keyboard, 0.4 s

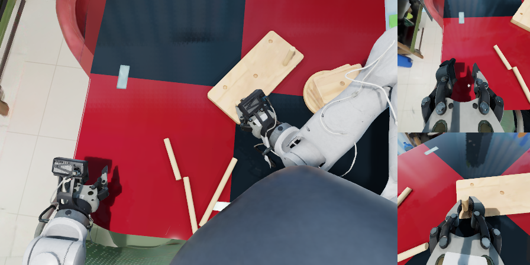R 116 937 335, -60 44 67, 75 1 66, 15. L -255 867 144, 10 57 82, 99 0 -12, 35. Camera 997, 0 96 27, 100 0 0

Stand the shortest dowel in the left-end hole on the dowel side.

R> d7 f3 s5 i7 j6 x15
